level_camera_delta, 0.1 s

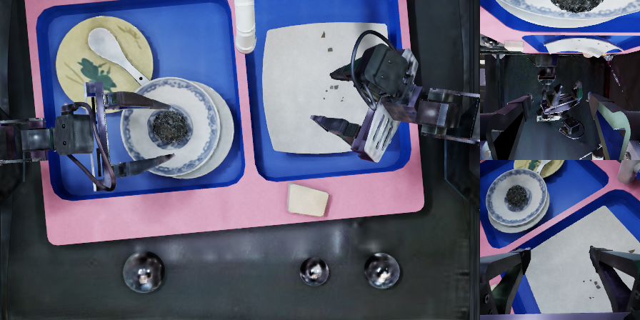R 132 696 85, -70 68 21, 43 16 89, 63. L -103 705 36, 96 27 7, -8 1 100, 63. Camera 859, 1 100 -1, 100 -1 0

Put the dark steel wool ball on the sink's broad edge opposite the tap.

L498504501500499504500
